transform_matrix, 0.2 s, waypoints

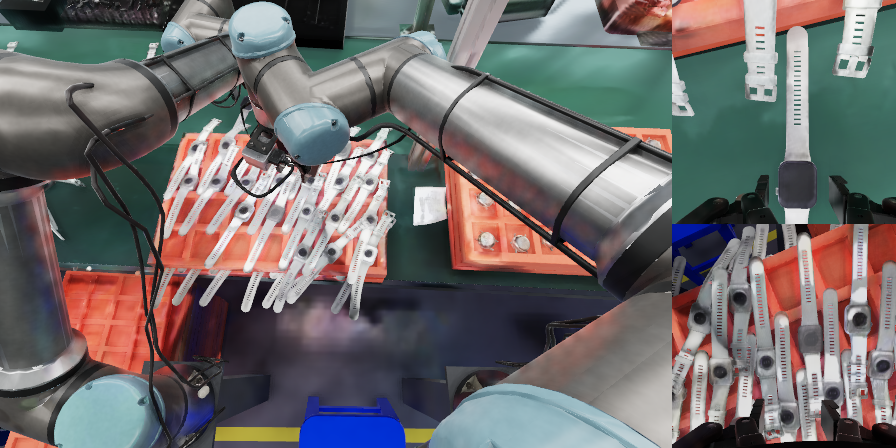R 433 86 164, 0 -1 -100, 43 91 -1, 50. L 742 250 29, 0 0 -100, 27 96 0, 53. Camera 72 -6 755, 39 1 -92, 2 -100 0
right matrix: -0.905 0.425 -0.004 0.433 0.425 0.905 -0.007 0.086 0.001 -0.008 -1.000 0.164; gripper: 0.050
left matrix: -0.964 0.265 0.000 0.742 0.265 0.964 -0.004 0.250 -0.002 -0.004 -1.000 0.029; gripper: 0.053

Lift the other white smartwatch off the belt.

right matrix: -0.905 0.425 -0.005 0.433 0.425 0.905 -0.007 0.086 0.002 -0.008 -1.000 0.164
left matrix: -0.964 0.266 -0.003 0.741 0.266 0.964 -0.004 0.250 0.002 -0.004 -1.000 0.015; gripper: 0.052
